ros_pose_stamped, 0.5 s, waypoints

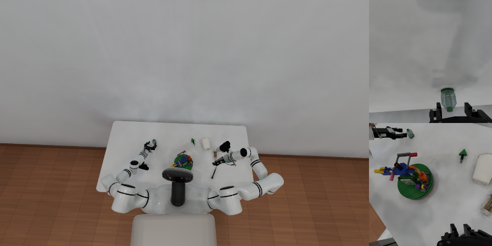R 301 -249 151, 10 44 -89, 68 -68 -26, 19. L 484 229 50, 78 -20 -60, 26 97 0, 47. Camera -149 -22 1473, 50 0 -86, 1 -100 1
right_pose: {position: {x: 0.3010, y: -0.2489, z: 0.1512}, orientation: {x: -0.908, y: -0.348, z: -0.129, w: 0.193}}
right_gripper: {position: 0.0195}
left_pose: {position: {x: 0.4836, y: 0.2290, z: 0.0502}, orientation: {x: 0.116, y: 0.886, z: -0.056, w: 0.446}}
left_gripper: {position: 0.0473}

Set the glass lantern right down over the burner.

right_pose: {position: {x: 0.3012, y: -0.2487, z: 0.1514}, orientation: {x: -0.908, y: -0.348, z: -0.129, w: 0.193}}
right_gripper: {position: 0.0199}
left_pose: {position: {x: 0.5127, y: 0.2212, z: 0.0277}, orientation: {x: 0.116, y: 0.886, z: -0.058, w: 0.446}}
left_gripper: {position: 0.0468}
